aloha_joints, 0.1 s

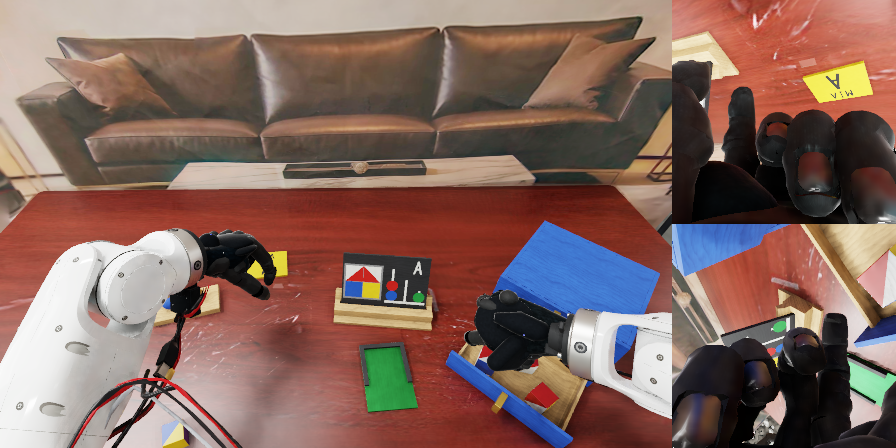R joints -43 -25 8 -89 -82 -8 -23, 466 -263 75, 18 -21 -96, -72 -69 1, 41, tips -59 -131 167, -31 -175 165, -30 -151 102, -14 -149 95, -3 -130 70. L joints 71 -82 -86 -86 66 -16 -47, 537 108 127, -16 -63 -76, 97 2 -22, 23, tips -23 140 199, -9 161 188, -1 133 118, 2 131 100, 14 126 83. Camera 165 -9 616, 73 1 -68, 1 -100 0
[1.248, -1.435, -1.505, -1.503, 1.153, -0.275, -0.827, 0.24, -0.023, 0.140, 0.199, -0.009, 0.161, 0.188, -0.001, 0.133, 0.118, 0.002, 0.131, 0.100, 0.014, 0.126, 0.083, -0.747, -0.434, 0.139, -1.551, -1.425, -0.145, -0.408, 0.42, -0.059, -0.131, 0.167, -0.031, -0.175, 0.165, -0.030, -0.151, 0.102, -0.014, -0.149, 0.095, -0.003, -0.130, 0.070]

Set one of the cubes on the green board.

[1.248, -1.435, -1.505, -1.503, 1.153, -0.275, -0.827, 0.28, -0.022, 0.140, 0.199, -0.009, 0.161, 0.188, -0.001, 0.133, 0.118, 0.002, 0.131, 0.100, 0.014, 0.126, 0.084, -0.749, -0.452, 0.139, -1.509, -1.420, -0.150, -0.447, 0.46, -0.058, -0.131, 0.167, -0.031, -0.175, 0.165, -0.030, -0.151, 0.102, -0.014, -0.149, 0.095, -0.003, -0.130, 0.070]
